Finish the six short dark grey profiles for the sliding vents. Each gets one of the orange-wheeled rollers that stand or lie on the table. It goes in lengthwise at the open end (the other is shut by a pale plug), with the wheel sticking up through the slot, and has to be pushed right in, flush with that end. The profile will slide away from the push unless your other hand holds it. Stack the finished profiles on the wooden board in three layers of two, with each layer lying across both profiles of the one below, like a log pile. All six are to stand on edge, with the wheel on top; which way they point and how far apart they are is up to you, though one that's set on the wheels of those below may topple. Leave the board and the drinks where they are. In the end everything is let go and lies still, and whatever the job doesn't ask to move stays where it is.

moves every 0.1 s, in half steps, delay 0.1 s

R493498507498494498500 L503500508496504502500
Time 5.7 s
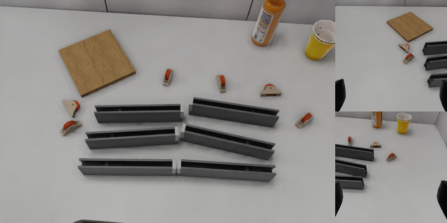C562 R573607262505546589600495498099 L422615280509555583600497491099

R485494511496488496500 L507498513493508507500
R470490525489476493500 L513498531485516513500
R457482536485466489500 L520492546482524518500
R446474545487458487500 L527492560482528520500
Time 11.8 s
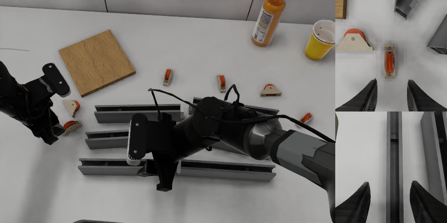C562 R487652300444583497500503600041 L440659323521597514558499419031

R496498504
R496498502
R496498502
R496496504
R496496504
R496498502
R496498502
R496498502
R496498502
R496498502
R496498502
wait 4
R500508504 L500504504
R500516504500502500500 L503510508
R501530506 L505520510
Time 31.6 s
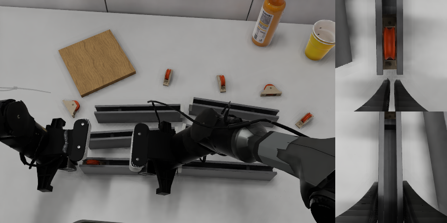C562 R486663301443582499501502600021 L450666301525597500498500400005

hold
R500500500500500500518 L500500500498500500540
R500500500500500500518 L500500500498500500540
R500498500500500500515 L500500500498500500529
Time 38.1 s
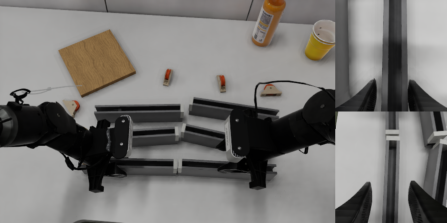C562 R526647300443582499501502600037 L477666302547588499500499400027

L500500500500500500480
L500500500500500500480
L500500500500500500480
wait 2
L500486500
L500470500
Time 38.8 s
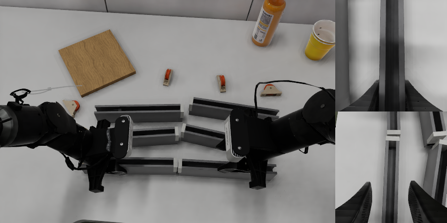C562 R526647300443582499501502600037 L477666302547588499500499400021

L500436500
L502404498
L498390502
L494390505
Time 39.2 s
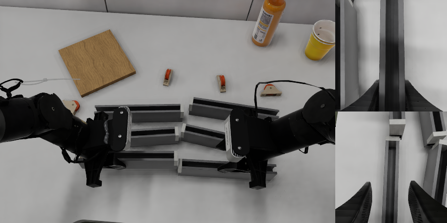C562 R526647300443582499501502600037 L478656303547588500501500400021

L481420530498492502490
L467448555498486502490
L465470559498484502490
L464484566500484500490
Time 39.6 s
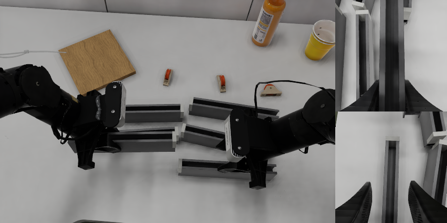C562 R526647300443582499501502600037 L476644308547588502504500400021

L464494570498482500490
L461498576498480500490
L471498557500486500490
L471496559500486500490
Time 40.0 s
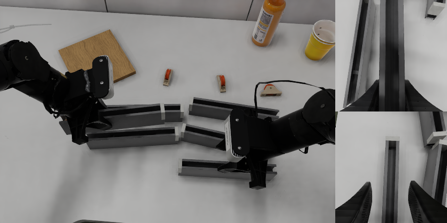C562 R526647300443582499501502600037 L470643320547588506515499401021

L468496565500486500490
L463496578500482500490
L469496559500486502490
L469496559498486502490
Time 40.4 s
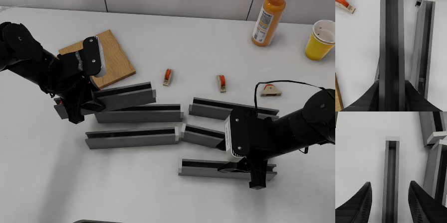C562 R526647300443582499501502600037 L466644330546588510523499403021

L468496563498484500490
L463496576498480500490
L467496557500484500490
L467496557500484500490
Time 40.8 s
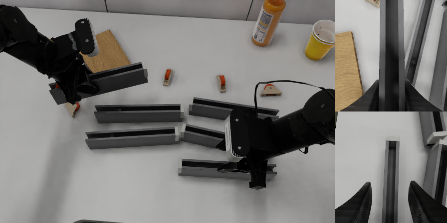C562 R526647300443582499501502600037 L461644341545588514531499405021

L464496564500484500490
L461494578500482500490
L469494559500484500490
L467494559500484500490
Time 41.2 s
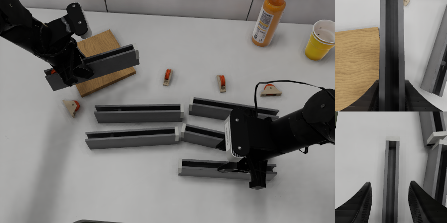C562 R526647300443582499501502600037 L457644352544588517539499408021

L464494564498482500490
L461494576498480500490
L467494557500484502490
L465496557500484502490
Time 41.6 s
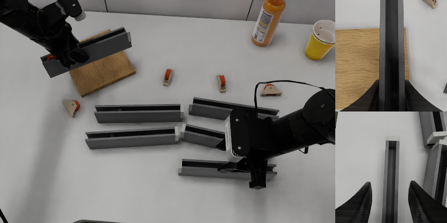C562 R526647300443582499501502600037 L452645362542588521547498412021

L462498564500482502490
L465498561500484500490
L472510545500488500490
L478522528500492500490
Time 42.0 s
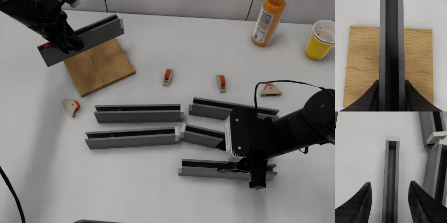C562 R526647300443582499501502600038 L448647372540589523554498416021

L485532513
L491534509
L493524509
L495520509
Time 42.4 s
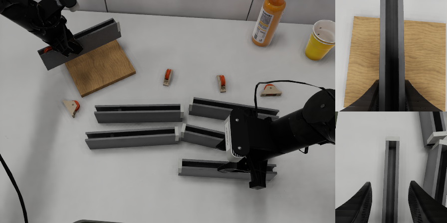C562 R526647300443582499501502600038 L446653373539589522556496417021

L495516509
L495512509
L495510507
L495508507
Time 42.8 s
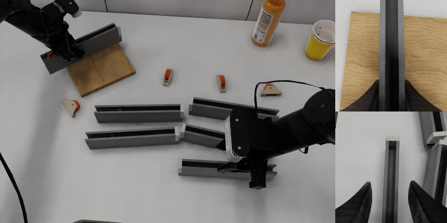C562 R526647300443582499501502600038 L446657373539589522556497417021

L497508506
L495510507
L494506505
L494500505
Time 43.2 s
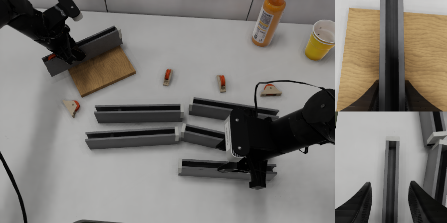C562 R526647300443582499501502600038 L446660373539589523556497417021

L495496507
L497492506
L495492507
L495492507
L495492507
L495492507
L497492506
L496492504
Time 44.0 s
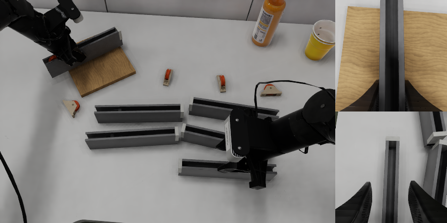C562 R526647300443582499501502600038 L446660373539589523556497417021

L496494504
L496494502
L496494502
L496494502
L498494502
L496494502
L498494502
L498494502
L498494502
L498494502
L498494502
L498494502
L498494502
L500494502
L500494502
L500494502
L500498502
L500500502
L500506500
L500512500
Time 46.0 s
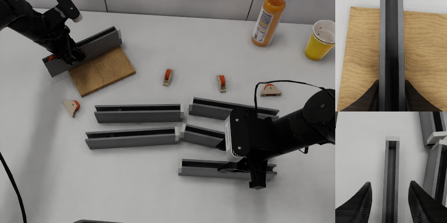C562 R526647300443582499501502600038 L446660374539589524556498417021

L500512500
L500516500
L500520498
L500520498
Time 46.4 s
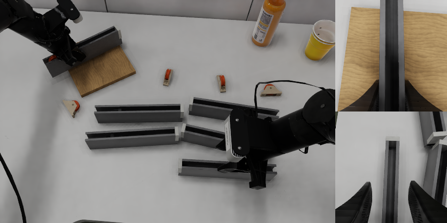C562 R526647300443582499501502600038 L446661374539589525556499417021

L500524498
L500524498
L500526498
L500528496
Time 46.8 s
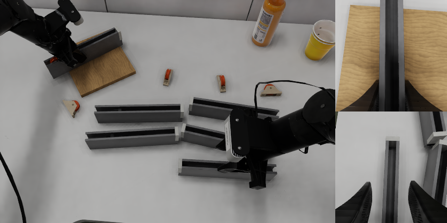C562 R526647300443582499501502600038 L446663374539588525556499417021

L499532494
L500500500500500500490
hold
L500504500
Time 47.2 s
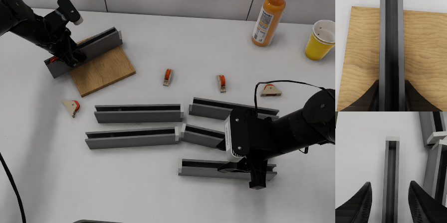C562 R526647300443582499501502600038 L446663375540588526556499417021

L500504498
L500504498500500500522
L500506498500500500522
L500504498498500500518
L500508496
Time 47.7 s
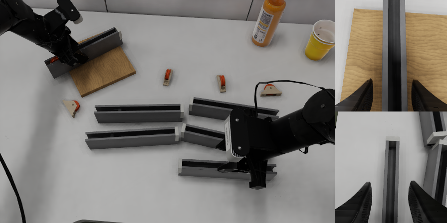C562 R526647300443582499501502600038 L446662375540587527557500418041

L499510494
L499510494
L499510494
L499510494
L499510494
L499496494
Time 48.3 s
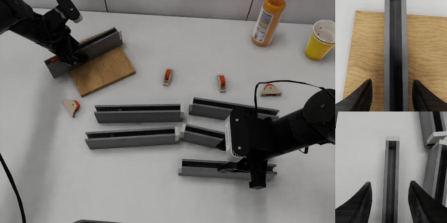C562 R526647300443582499501502600038 L446661376540587528557500418042

L499480494
L499448494
L499420494
L498416474495500509500
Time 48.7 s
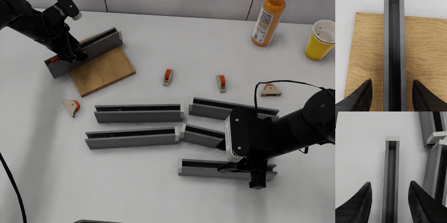C562 R526647300443582499501502600038 L446658375540588526557499418042

L496428454491500517500
L492462428484500526500
L496488410479500530500
L496504416478500528500
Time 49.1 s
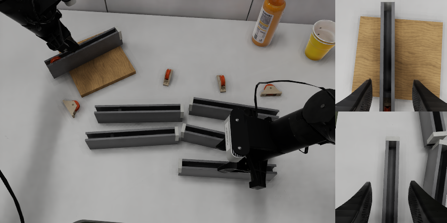C562 R526647300443582499501502600038 L445646370532592524557502418042

L494508414478500528523
L492506412479500530523
L493506420480500528512
L492508416481500530500
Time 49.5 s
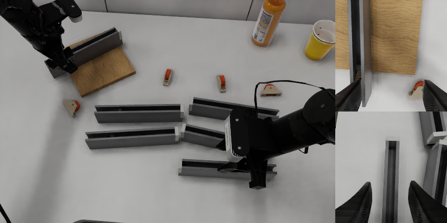C562 R526647300443582499501502600038 L444646357517598514557501418064

L490512411481498532500
L492510428484498526500
L493528446484498524500
L495544462486500521500
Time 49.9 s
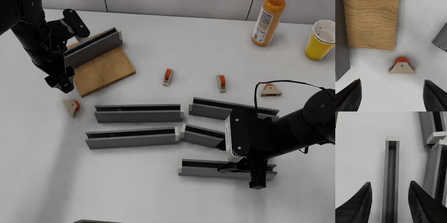C562 R526647300443582499501502600038 L443646345503600505557502418064

L495540472487500517500
L494546480489500513500
L495546486491500511500
L497546490491500511500
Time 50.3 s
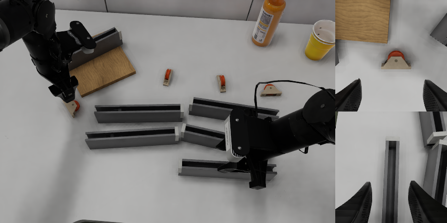C562 R526647300443582499501502600038 L442651342496600500557503418064

L499542492493502511500
L499534494495502509500
L500526496497502506500
L500524496496502504500
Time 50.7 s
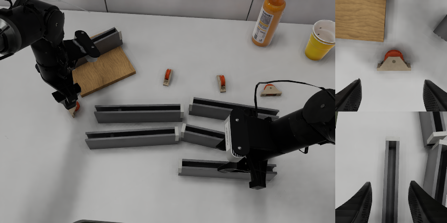C562 R526647300443582499501502600038 L442656341491600496557502418064

L500526496496502504500
L500528498497502506500
L500526498497502506500
L502520498
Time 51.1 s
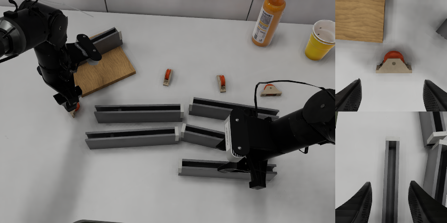C562 R526647300443582499501502600038 L442659340490599494557501418064

L502514498
L502510500
L502508500
L502508500
L502508500
L502508500
L502508500
L502508500
L502506500
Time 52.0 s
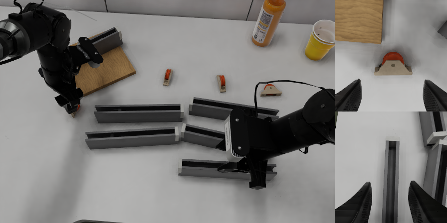C562 R526647300443582499501502600038 L442660340488599494557501418064

L500504500
hold
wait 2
L500510498498498500500
L500518498494498503500
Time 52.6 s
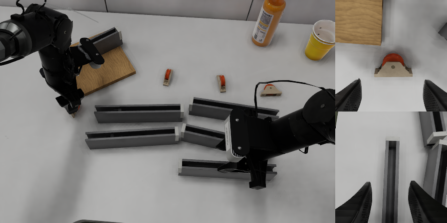C562 R526647300443582499501502600038 L442661340488599494556502417064

L498528498492496503500
L498532498492496503500
L498528500492496503500
L500524502
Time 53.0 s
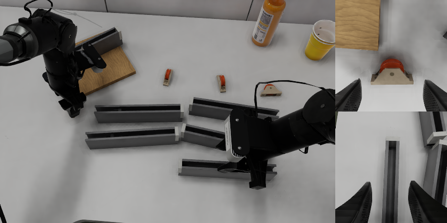C562 R526647300443582499501502600038 L442666340487599490557500418064

L500518502
L498516500
L498516502
L498512500
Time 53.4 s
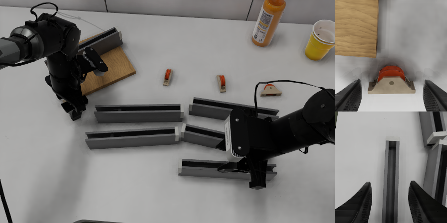C562 R526647300443582499501502600038 L442669340486598488558498419064

L498512498
L498514496
L496512496
L496508496
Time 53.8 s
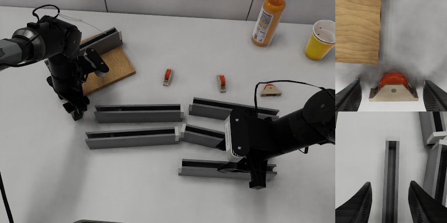C562 R526647300443582499501502600038 L442670340486598489558499419064

L495506494
L495506494
L495506494
L495506494
L495506494
L495506494
L495506494
L495506494
L495506494
L495506494
L495506494
L495506494
L497506494
L495506490
L491508489
L491508489
L493508489
L495508490
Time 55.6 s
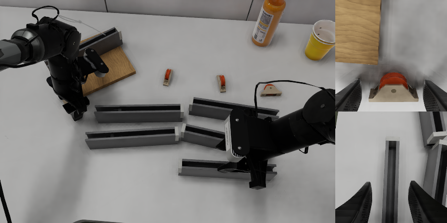C562 R526647300443582499501502600038 L442671340487599490558500418064

L495508490
L493508491496500502460
L495508490496500502460
L497508488494500503460
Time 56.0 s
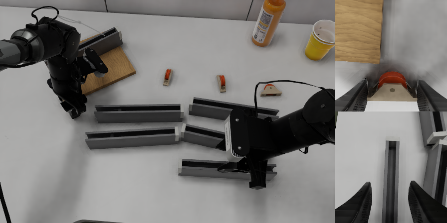C562 R526647300443582499501502600038 L442671341486599491558501418050

L497506490494500501460
L495506490494498501460
L497508490494498501460
L497506490
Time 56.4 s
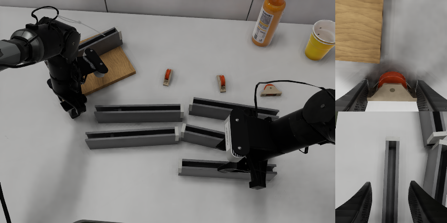C562 R526647300443582499501502600038 L442671341486599491558501418050

L497506490
L497490490
L497474490
L497448490500498498490
L498424496505496493490
L498426504513488485490
L498444504516480480490
